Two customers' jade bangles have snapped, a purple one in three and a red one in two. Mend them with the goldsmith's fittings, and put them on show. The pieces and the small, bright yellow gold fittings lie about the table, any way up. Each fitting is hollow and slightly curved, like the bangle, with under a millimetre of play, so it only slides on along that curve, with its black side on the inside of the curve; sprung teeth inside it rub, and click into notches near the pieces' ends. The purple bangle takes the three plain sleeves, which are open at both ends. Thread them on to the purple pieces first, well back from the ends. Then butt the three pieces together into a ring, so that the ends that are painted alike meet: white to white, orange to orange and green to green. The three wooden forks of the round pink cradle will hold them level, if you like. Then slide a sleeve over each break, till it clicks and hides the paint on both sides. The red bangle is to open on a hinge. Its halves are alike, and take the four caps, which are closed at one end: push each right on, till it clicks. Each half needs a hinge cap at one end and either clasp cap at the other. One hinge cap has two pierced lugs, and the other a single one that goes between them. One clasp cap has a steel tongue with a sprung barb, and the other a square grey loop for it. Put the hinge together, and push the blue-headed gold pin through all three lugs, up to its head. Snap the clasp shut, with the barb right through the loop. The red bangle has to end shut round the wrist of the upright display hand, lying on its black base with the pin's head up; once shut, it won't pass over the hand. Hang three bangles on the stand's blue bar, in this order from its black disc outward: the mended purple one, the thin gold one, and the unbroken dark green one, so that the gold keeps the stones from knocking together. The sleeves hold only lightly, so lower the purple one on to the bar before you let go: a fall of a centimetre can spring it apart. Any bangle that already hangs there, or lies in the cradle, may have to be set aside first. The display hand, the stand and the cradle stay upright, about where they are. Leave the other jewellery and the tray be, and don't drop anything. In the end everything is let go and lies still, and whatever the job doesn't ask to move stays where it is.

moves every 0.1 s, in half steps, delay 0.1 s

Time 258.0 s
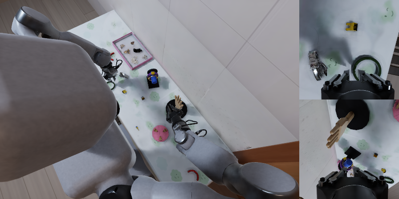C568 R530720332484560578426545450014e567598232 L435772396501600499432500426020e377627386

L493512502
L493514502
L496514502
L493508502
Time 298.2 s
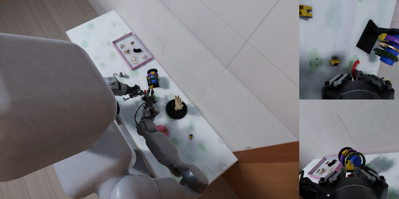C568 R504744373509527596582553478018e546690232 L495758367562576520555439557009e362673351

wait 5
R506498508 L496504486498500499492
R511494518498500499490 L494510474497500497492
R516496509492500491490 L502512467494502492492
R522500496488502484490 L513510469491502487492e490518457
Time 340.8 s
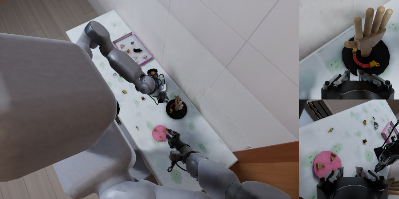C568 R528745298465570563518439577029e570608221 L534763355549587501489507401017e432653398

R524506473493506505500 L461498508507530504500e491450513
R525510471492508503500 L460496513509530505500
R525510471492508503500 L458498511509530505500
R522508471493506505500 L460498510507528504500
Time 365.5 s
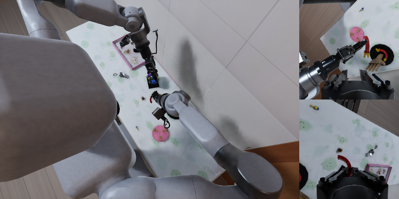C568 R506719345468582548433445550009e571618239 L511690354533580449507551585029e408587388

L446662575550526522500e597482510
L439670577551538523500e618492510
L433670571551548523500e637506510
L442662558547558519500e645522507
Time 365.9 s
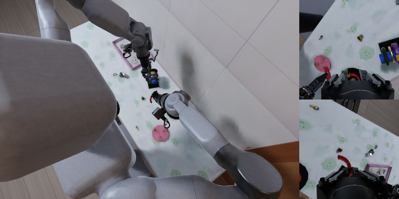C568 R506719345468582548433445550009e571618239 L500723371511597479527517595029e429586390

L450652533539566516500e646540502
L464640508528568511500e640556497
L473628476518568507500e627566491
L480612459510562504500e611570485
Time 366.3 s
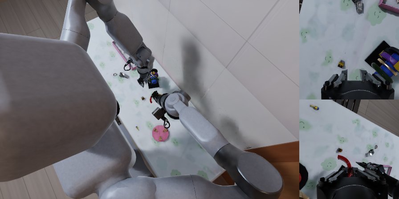C568 R506719345468582548433445550009e571618239 L493752375500600501569499572029e455594389

L483594440500552503500e590566485
L488570447497540500500e566554485
L492542467497524500500e538534490
L495518488499508502500e514514496
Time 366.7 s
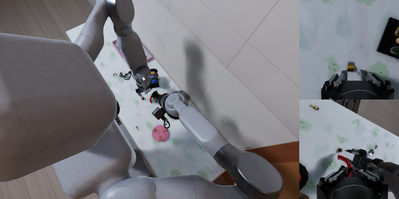C568 R506719345468582548433445550009e571618239 L491766364500600500588500548029e470604387

L500506500
L504502501
hold
hold
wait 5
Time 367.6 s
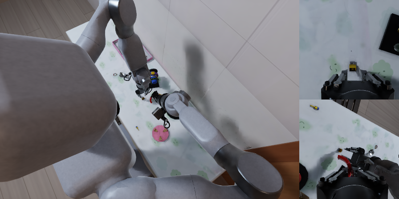C568 R506719345468582548433445550009e571618239 L491766364500600500588500548029e472606386

L500512500498500499507
L498522499498500499507
L499524502500500500505
L500514503
L503510503
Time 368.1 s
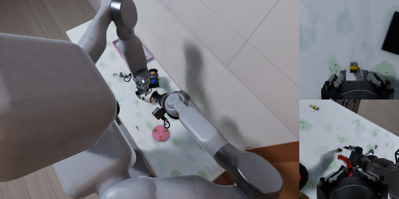C568 R506719345468582548433445550009e571618239 L491770364500600500588501548035e472609387

L502512501
L500514500
L502512501
L502510501
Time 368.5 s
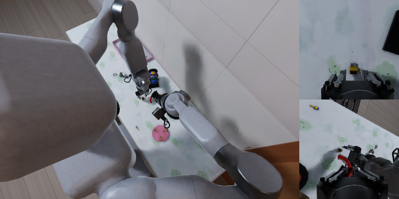C568 R506719345468582548433445550009e571618239 L490773364500600500588501548035e473611387

L503510500500498497500
L502510501
L499506502
hold
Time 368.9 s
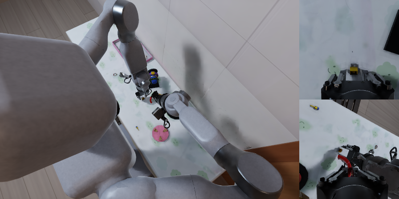C568 R506719345468582548433445550009e571618239 L491774364500600499587500549035e473613387

hold
hold
L502500501500500500465
L502500501500500500465
L500500500500500500476
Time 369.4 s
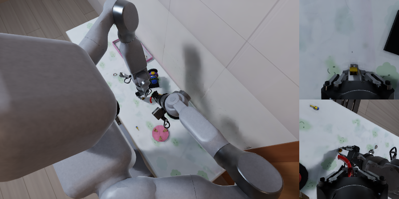C568 R506719345468582548433445550009e571618239 L491774364501600499587500549018e473613387

L500500500500500500483
L500500500500500500482
L500500500500500500482
L500482500
L500464500
L500444500
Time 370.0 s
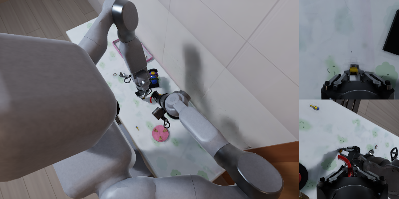C568 R506719345468582548433445550009e571618239 L491771364501600499587499549018e472610387

L496436499
L497458500
L496486502
L493498499
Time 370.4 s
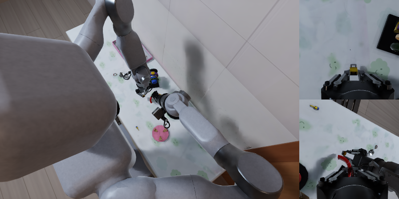C568 R506719345468582548433445550009e571618239 L492763365501600500587499549018e469603387

L494498500
L496498499
L497500500
L496500499
L496500499
L496500499
L496500499
L496500499
hold
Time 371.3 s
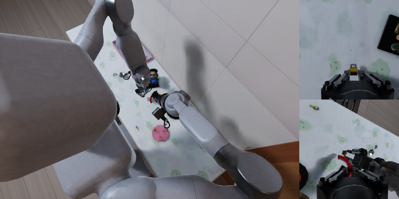C568 R506719345468582548433445550009e571618239 L491763364501600499587500549018e469602387

R499492510503508505492e500496497
R504472535513524519492e498486493
R523452559523542528492e498472487
R557442568527554526492e496468486
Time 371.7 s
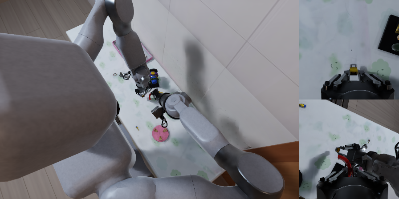C568 R507713353467572561451432554009e571616238 L491763364501600499587500549018e469602387

R576448556527550518492e496470486
R565466532519534509492e498480490
R529488509506514502492e500490494
R506498500
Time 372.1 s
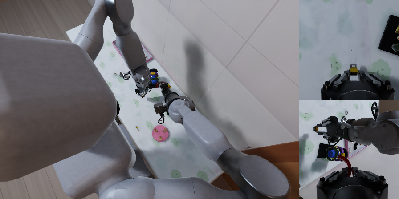C568 R518706361479560577471421554009e570611236 L491763364501600499587500549018e469602387

hold
hold
R504498501
R503498500
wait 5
L498494499496494502490e490496505
L491482489483474501490e459488517
L498462475467450498490e419482533
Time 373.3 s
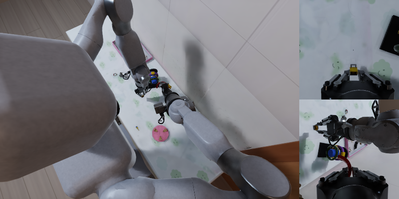C568 R519706361479560577471421554009e570611236 L489762362500600493583504556018e463601389

L516438466453434491490e384480540
L552410458440426480490e359484537
L583386466437426472490e349494531
L605366483438434462490e351506519
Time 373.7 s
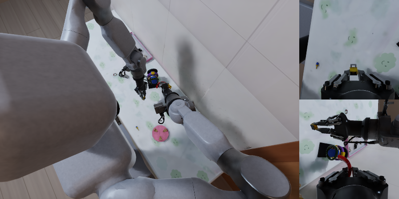C568 R519706361479560577471421554009e570611236 L498744352524587458547528584018e440599395

L604360502444444457490e367514509
L582380521458456463490e395518502
L548422521476474476490e438514499
L518468513492490491490e474506499
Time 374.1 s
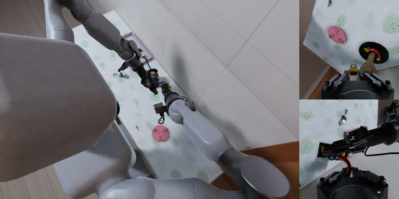C568 R519706361479560577471421554009e570611236 L515720353559561447529546584018e419601397

L505492504
hold
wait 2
L499492504502502504490
L495484509503502508490
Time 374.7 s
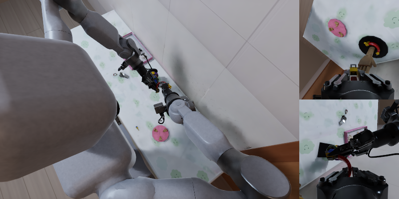C568 R519706361479560577471421554009e570611236 L515719354558562447528546584018e416601396

L498484509
L499490504
L497496503
L499494502
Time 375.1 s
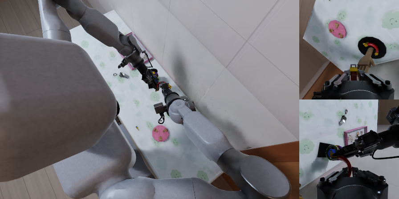C568 R519706361479560577471421554009e570611236 L515717355557563448527546585018e415599396

L497494503
L499496502
L499496502
L499494504
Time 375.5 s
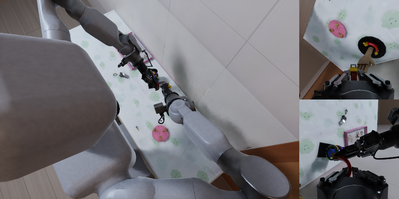C568 R519706361479560577471421554009e570611236 L514716356557563448527545585018e414598395

L500496503
hold
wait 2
L500498503502504507490
L499494504504508514490
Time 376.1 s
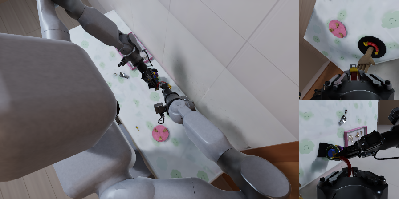C568 R518706360479560577471421554009e570611236 L514715356555564447527546584018e416596395

L501490508508512518490
L502490507508512518490
L503494505505506510490
L505496504
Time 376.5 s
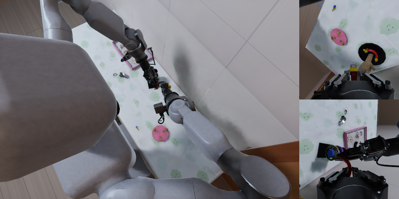C568 R518705361479560577471421554009e570611236 L514714357544572447527546585018e422591393

hold
hold
L500496503503504508490
L500494503505510515490
L503494505507512517490
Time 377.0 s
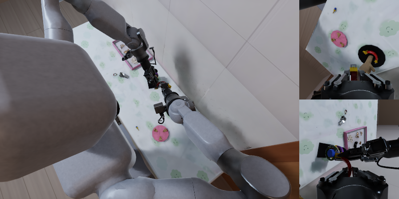C568 R518706361479560577471421554009e570611236 L513714357538576447527546584018e426589392

L503494505507510517490
L503496503505506510490
L503498503
hold
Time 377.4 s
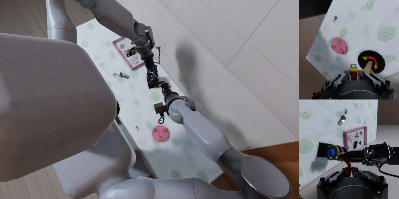C568 R518705361479560577471421554009e570611236 L513713357529580447527546585018e432585390

hold
L502498501500500500514
L502498501500500500512
L502498501500500500510
R496494505
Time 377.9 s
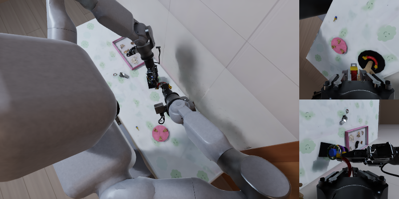C568 R519707360480561577471422555009e570611236 L513713358529580447527546585029e432585390

R496494505
R497494503
R495494503
R495494503
R495494503
R495494503
R495494503
R501508493501508508492 L493478515
R506522484503516515492 L484456531
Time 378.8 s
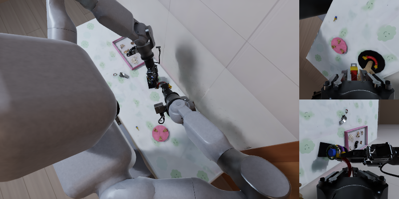C568 R519706360480560578474420554009e571613235 L513711358529580447528546584029e431585390

R508532475500518518492 L496482526501500496500
R508534472497518519492 L508518507501500493500
R509530474498520517492 L508538491500500494500
R509530474501520517492 L510536488501500496500
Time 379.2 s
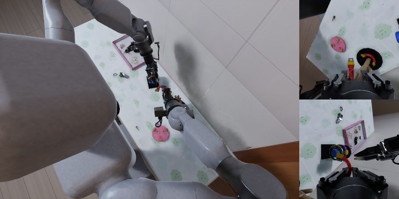C568 R521712356484557581492418557009e572620229 L514711361532579448530544585029e430585390

R508530472500518518492 L512536486501502496500
R509532471498518517492 L510534485498502496500
R511530475500520516492 L509536487498502496500
R509530474498520517492 L509536489501500496500
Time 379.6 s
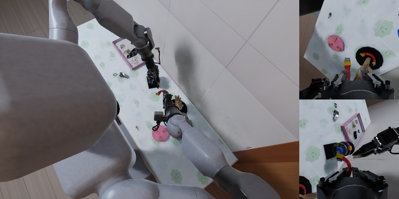C568 R524718351489555583510418556009e572627223 L517718358535578447532543584029e433590392

R511528472498518517492 L510536488501500496500
R514524475500518516492 L510536485500502494500
R514524475501520514492 L510538488
R514522475501518514492 L510536488500502497500
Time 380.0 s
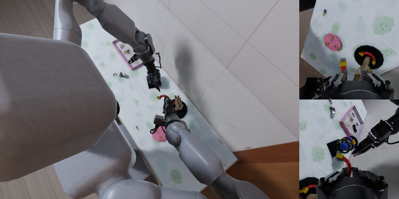C568 R527723346495554584527420553009e571634217 L520725356537577448534541584029e437594394

R512522474498518514492 L513534488501502496500
R517520475499520513492 L510536488501500496500
R514520475501518514492 L510536488500500494500
R518522473499518513492 L509538489
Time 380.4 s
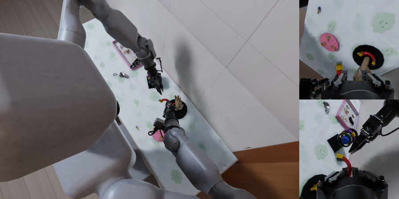C568 R530728340500554584542424549009e569639211 L523731354540575448536539584029e442599395

R519520475501518511492 L509538489501502496500
R519518475501518511492 L512536489
R519520475499520513492 L510536488500502494500
R521516476501520511492 L513534488500500494500
